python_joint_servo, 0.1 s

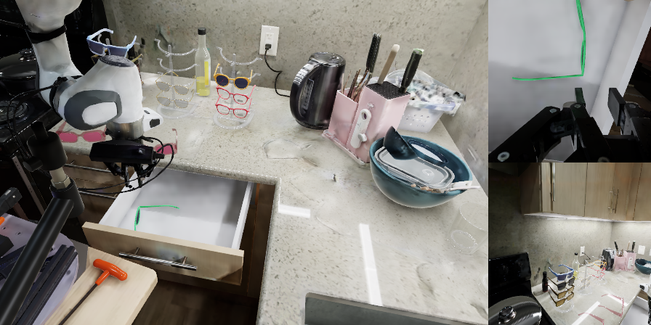R joints -28 29 5 -151 2 177 -47, 356 -142 14, -3 5 -100, -37 92 6, 30. Camera -165 -603 613, 75 22 -63, 32 -95 5
arm.servo_j([-0.492, 0.501, 0.087, -2.635, 0.032, 3.093, -0.813])
arm.gripper.move(0.030)

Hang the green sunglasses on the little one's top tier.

arm.servo_j([-0.519, 0.568, 0.104, -2.610, 0.050, 3.136, -0.796])
